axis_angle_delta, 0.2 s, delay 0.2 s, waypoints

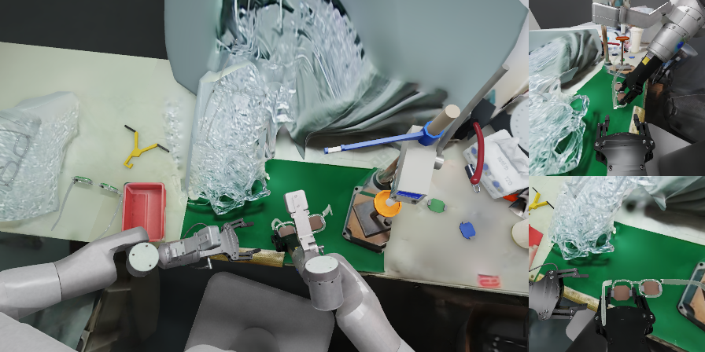R 346 14 43, 41 34 -85, 53 -84 -8, 48. L 306 97 50, 49 -78 -38, -85 -53 0, 58. Camera 195 28 1003, 27 8 -96, 30 -96 0

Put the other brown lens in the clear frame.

right position: 0.8 0.1 -1.1; rotation: -0.86 -0.16 -0.49 0.6; gripper: 3.7
left position: 0.0 0.1 -0.1; rotation: -0.76 0.58 -0.30 0.1; gripper: 6.0
